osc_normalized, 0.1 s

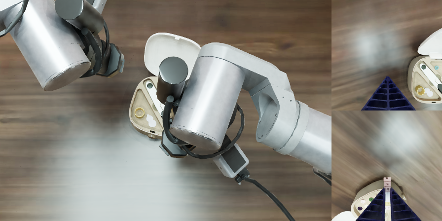R 329 -47 78, -1 0 -100, -67 74 1, 9. L 464 109 114, 30 -14 -94, -24 -97 7, 0. Camera 150 1 866, 28 -2 -96, -1 -100 1

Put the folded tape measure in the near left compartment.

[0.050, 0.065, 0.001, 0.002, 0.004, -0.083, 1.00, 0.061, -0.008, 0.015, -0.010, -0.051, -0.107, 1.00]
